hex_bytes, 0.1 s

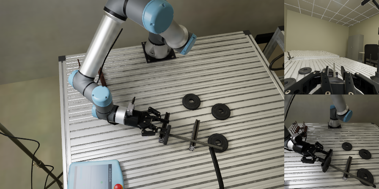R 97 991 486, 97 0 -25, -25 -3 -97, 40. Camera 1126, 0 84 55, 100 0 0

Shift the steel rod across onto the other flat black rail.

8297688958C37DB70B89B
